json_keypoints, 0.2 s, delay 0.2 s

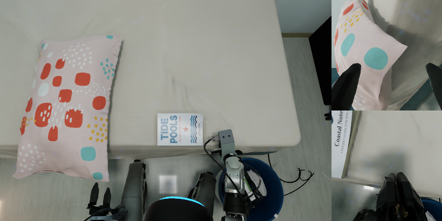R 323 -186 43, 65 12 -75, 30 -95 10, 0. L 75 266 44, 94 17 -28, -22 -30 -93, 78. Camera 161 22 915, 29 5 -96, 14 -99 0
{"right": {"points": [245.6, -201.2, 132.8, 320.5, -176.8, 41.8, 326.5, -195.8, 43.8]}, "left": {"points": [-38.5, 245.8, 77.4, 64.0, 251.3, -1.7, 85.7, 281.1, 89.1]}}

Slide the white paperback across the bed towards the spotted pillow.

{"right": {"points": [270.4, -185.1, 118.3, 345.2, -148.9, 31.1, 351.4, -167.9, 30.9]}, "left": {"points": [-38.5, 245.9, 77.4, 64.1, 251.4, -1.7, 85.7, 281.2, 89.1]}}
